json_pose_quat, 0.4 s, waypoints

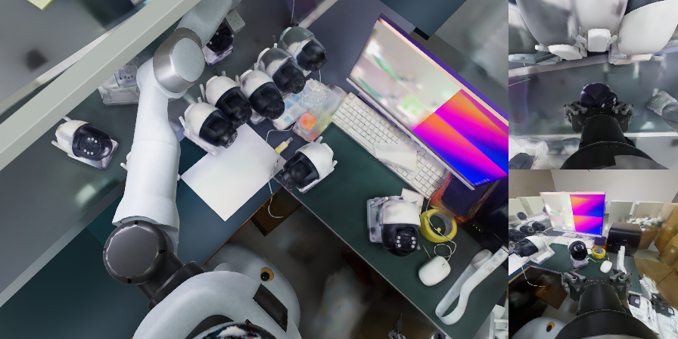R 302 -337 224, 80 21 -57, 26 -97 0, 102. L 579 676 144, 5 26 -97, -99 17 0, 100. Camera 117 67 1182, 19 18 -96, 68 -73 0
{"right": {"position": [0.302, -0.337, 0.224], "rotation": [0.063, -0.878, -0.114, -0.461], "gripper": 0.102}, "left": {"position": [0.579, 0.676, 0.144], "rotation": [0.101, -0.641, 0.757, 0.083], "gripper": 0.100}}

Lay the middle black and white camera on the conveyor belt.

{"left": {"position": [0.571, 0.642, 0.115], "rotation": [0.099, -0.639, 0.759, 0.084], "gripper": 0.060}}
